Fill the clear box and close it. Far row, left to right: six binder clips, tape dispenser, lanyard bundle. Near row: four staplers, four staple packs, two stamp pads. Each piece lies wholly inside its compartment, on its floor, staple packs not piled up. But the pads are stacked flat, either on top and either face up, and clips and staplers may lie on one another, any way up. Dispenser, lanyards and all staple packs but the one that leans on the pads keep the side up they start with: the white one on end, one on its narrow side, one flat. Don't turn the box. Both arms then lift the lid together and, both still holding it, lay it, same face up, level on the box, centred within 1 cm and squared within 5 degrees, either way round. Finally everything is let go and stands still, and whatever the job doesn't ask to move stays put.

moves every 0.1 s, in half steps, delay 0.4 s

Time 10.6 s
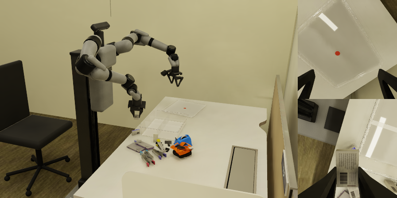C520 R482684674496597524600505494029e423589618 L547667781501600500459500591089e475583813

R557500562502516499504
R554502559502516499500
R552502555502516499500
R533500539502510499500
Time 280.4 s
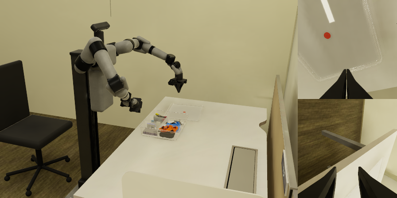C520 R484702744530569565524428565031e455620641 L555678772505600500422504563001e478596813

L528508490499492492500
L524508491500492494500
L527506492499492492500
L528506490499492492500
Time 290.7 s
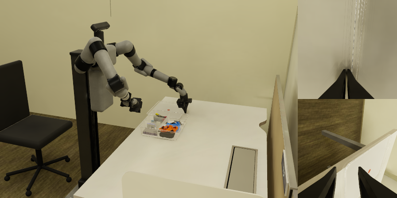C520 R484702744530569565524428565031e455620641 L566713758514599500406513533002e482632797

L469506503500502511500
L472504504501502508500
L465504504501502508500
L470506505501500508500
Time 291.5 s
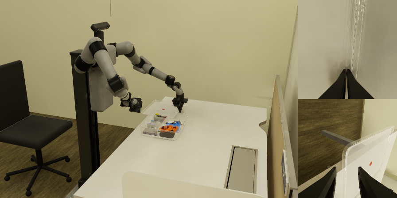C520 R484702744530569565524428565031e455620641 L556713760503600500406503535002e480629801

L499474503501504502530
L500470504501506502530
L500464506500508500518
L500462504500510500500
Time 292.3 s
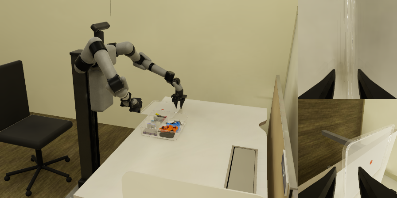C520 R484702744530569565524428565031e455620641 L554705762501600499408501540031e480622805

L496468512500508500500
L496472512500508500500
L497472510500508500500
L497472510500508500500
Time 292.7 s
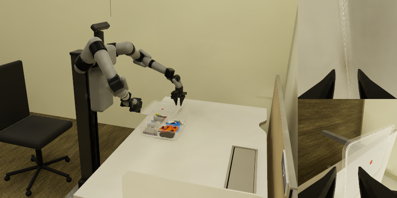C520 R484702744530569565524428565031e455620641 L554700764501600500411501545031e480618808

L497468510500510500500
L497468510500510500500
L499470509500508500500
L499472509500508500500
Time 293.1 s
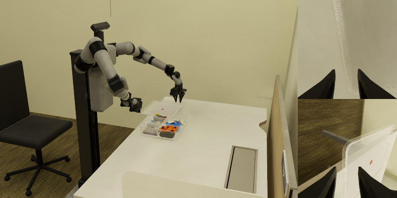C520 R484702744530569565524428565031e455620641 L553695767500600500413500550031e479612810

L496470508500508500500
L497468510499508498500
L497466510499510498500
L498470511500508500500
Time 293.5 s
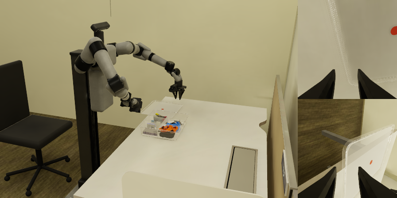C520 R484702744530569565524428565031e455620641 L553689770500600500417500555031e478605812

L497472510500508500500
L497470510498508501500
L498470511500510500500
L501474508499508498500
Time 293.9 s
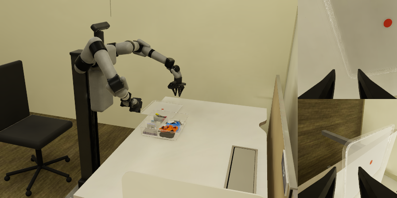C520 R484702744530569565524428565031e455620641 L552685772500600500419500559031e478600813

L499484503
L497494499
hold
L499498496
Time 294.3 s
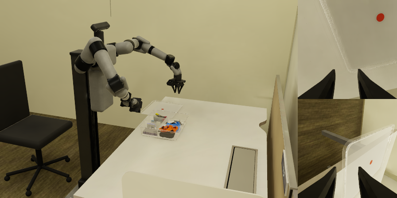C520 R484702744530569565524428565031e455620641 L552679775501600500424501565031e477595814

L499498496
L496500495
L497500497
hold
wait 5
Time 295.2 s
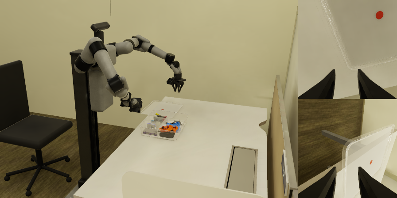C520 R484702744530569565524428565031e455620641 L552678775501600500424501565031e477593814

L499502503501498502500e500502500
L492510507498492507500e500504500
L480520516495484515500e498504501
L468532529495474521500e498504501
L461540540494466525500e496504501
L448548545490462531500e497506503
L442552551490454536500e495506504
L440550556490448538500e495508504
L435546556489446538500e495508504
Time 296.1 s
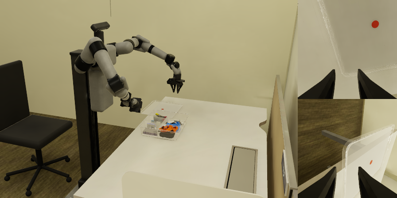C520 R484702744530569565524428565031e455620641 L548681776492600494417497556031e477593814

L434544558489442540500e494506502
L437538560491438540500e494506502
L440532556489436538500e494508502
L449524557490436536500e494508502
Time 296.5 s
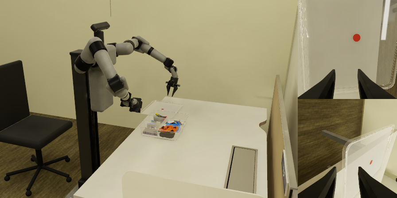C520 R484702744530569565524428565031e455620641 L537690784473594478406480528031e476595814

L450522565492436535500e494508502
L452518560490436531500e494508502
L463512561491436529500e494506502
L468508565493438526500e494506502
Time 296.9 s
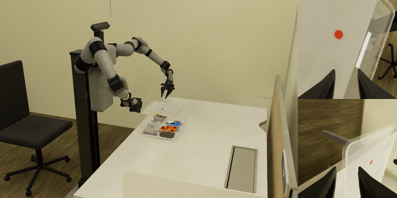C520 R484702744530569565524428565031e455620641 L527696793465582455410457491031e475596815

L476502562492444520500e494506502
L478500561495448517500e494504502
L482498560497452514500e496504501
L488496555496458512500e496506501
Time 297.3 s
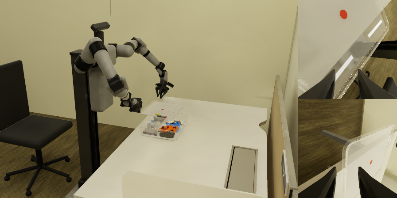C520 R484702744530569565524428565031e455620641 L519699806477570432436437456031e473597815

L493494550496464508500e496506501
L493496539498472505500e496504501
L490496531498480505500e498502501
L491498521500488504500e498502501
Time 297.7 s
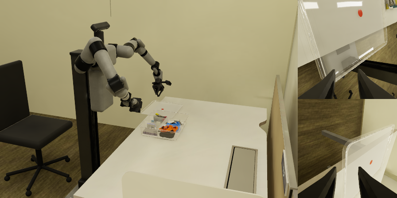C520 R484702744530569565524428565031e455620641 L517699818496566425460430441031e473598816

L491502510500494504500e498500501
L493502505
L495502504
hold
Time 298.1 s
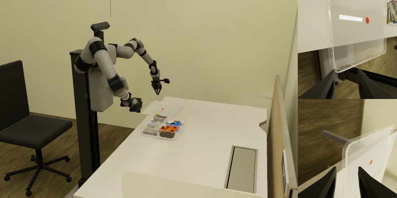C520 R484702744530569565524428565031e455620641 L517698823505565424470429437031e472598816

hold
R502508506 L499510496
R504516511500502500500 L498522494
R504520516500504500500 L498528494
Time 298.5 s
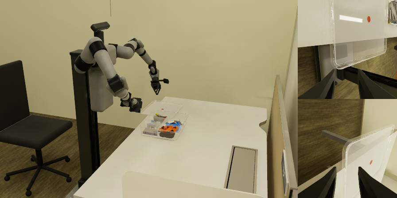C520 R484702744530569565524428565031e455620642 L516698824506565424472428436031e472598816

R506518517 L494534489
R508518516500504500500 L494536489
R510518516500506500500 L497532491
R510518516 L497532492
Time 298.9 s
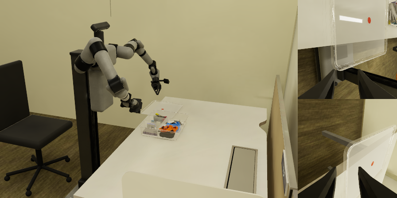C520 R484704746531569565525428565031e455622643 L516700823506565424472428437031e472600816

R508518516 L498530488
R513516517 L500528483
R513514517 L499526481
R510512516 L499522481
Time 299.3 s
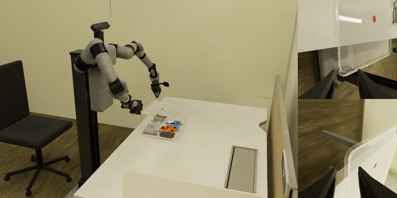C520 R485708749532569565527428564031e455626646 L516705821506565424472428437031e472604816

R506510515 L498518484
R504506511499500498476 L498512488500498500476
R504500505501500497476 L497508492500498500476
R503500501500500500487 L497504497500500500487
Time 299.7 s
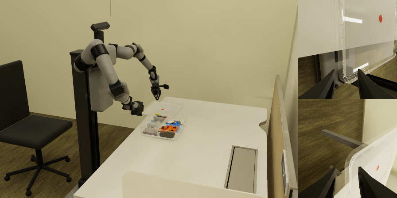C520 R487711751533569564527428564031e455629649 L516709819506565425473428436031e471607816

R502500499500500500494 L496502495
R504500499499500498495 L496502495
R504500500499500498495 L496502495
R503490501 L496492495
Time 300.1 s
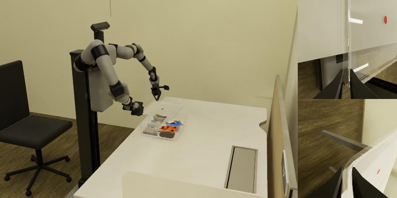C520 R487712753533569564527428564013e456631650 L517711818507566425473429435009e471608816

R503480501 L496482495
R502472499 L498474494
R503464501 L503470497
R503464503 L505468496
